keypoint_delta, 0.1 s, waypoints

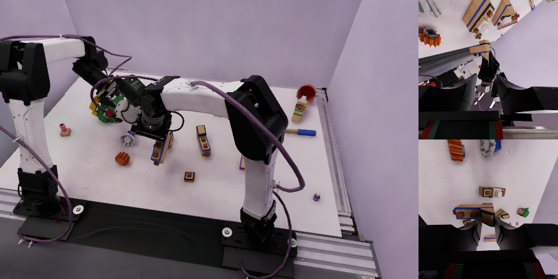R -146 585 602, -26 85 46, 20 -42 89, 31. L -263 535 695, 76 58 -30, 63 -53 57, 50. Camera 727, 0 71 70, 100 0 0

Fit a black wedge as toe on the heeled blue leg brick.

R490508491513497513532514486 L496503503501504507494510504
